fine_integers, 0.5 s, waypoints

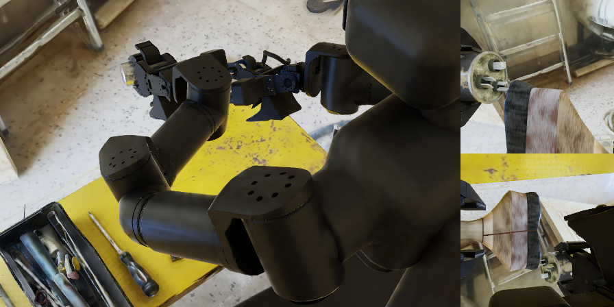R 541 -46 126, 76 44 -47, 60 -23 76, 45. L 641 92 170, 82 5 -57, -57 18 -80, 51. Camera -209 466 1168, 46 -34 -82, -59 -80 0
54111,-4610,12643,17595,17599,14373,4463,64060,9209,16963,-14786,17299,-7179,5113

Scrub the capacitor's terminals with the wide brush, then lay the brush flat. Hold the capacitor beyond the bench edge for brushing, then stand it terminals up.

46857,-8028,9616,23528,15455,14015,0,57552,9349,12710,-19707,13176,-12802,944
